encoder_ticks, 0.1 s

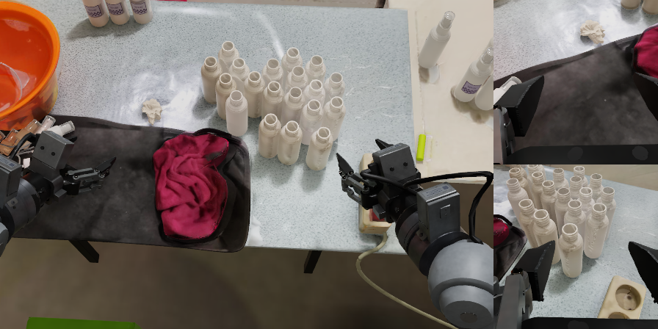R joints -7 35 -21 132 104 -40 53, 513 -64 168, 77 39 -50, 45 -89 0, 67. L joints 89 -17 -60 -113 -68 40 12, 508 374 81, 74 -32 -59, -38 -92 2, 81. Camera 107 68 1041, 39 4 -92, 11 -99 0
1968,2447,1805,3551,3227,1597,2652,67,3063,1855,1368,758,1274,2505,2189,81

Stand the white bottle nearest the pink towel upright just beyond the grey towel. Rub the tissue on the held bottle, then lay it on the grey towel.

2015,2528,1742,3536,3254,1628,2759,66,3097,1938,1373,771,1197,2472,2142,80
